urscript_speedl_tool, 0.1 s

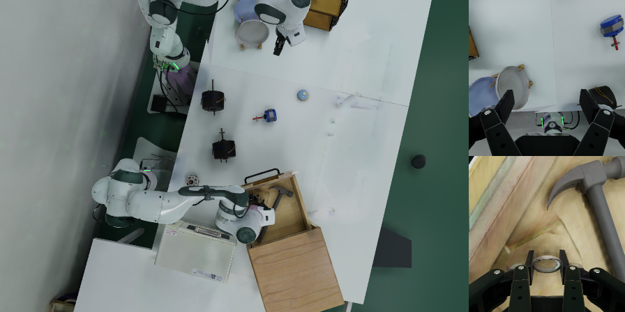R 119 1317 -136, 23 93 27, 74 1 -67, 32. L 195 1188 557, -4 100 3, -30 1 -95, 87. Camera 1554, 0 100 5, 100 0 0

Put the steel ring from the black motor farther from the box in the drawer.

speedl(in_tool([0.000, 0.000, 0.000, 0.00, 0.00, 0.00]), a=5) # right
rq_move(115) # right
speedl(in_tool([0.000, 0.000, 0.000, 0.00, 0.00, 0.00]), a=5) # left
rq_move(0) # left
